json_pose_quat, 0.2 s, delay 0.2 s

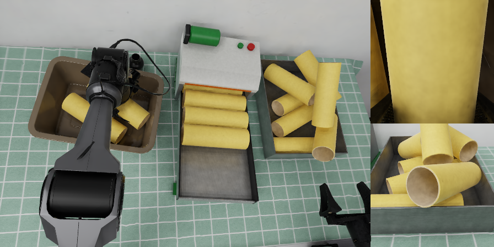R 178 -296 145, 96 -4 -28, -3 -100 2, 100. L 442 246 64, 5 -2 -100, 76 -64 5, 54. Camera 156 206 733, 31 -19 -93, -7 -98 17
{"right": {"position": [0.178, -0.296, 0.145], "rotation": [0.018, 0.801, -0.008, 0.598], "gripper": 0.100}, "left": {"position": [0.442, 0.246, 0.064], "rotation": [0.019, 0.906, 0.422, 0.021], "gripper": 0.054}}

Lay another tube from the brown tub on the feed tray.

{"right": {"position": [0.178, -0.297, 0.145]}, "left": {"position": [0.436, 0.244, 0.130], "rotation": [0.041, 0.953, 0.288, 0.084], "gripper": 0.043}}
